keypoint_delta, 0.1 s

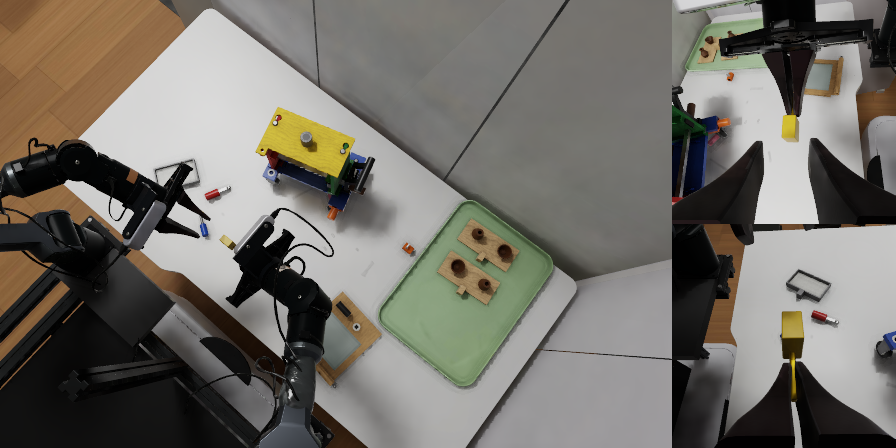R -181 959 154, -62 64 46, 62 4 79, 4. L -251 895 197, 71 61 -34, -53 16 -84, 32. Camera 1191, 0 98 22, 100 0 0

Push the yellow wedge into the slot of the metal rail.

R501482502501494510494490504 L501500500503499504498500496
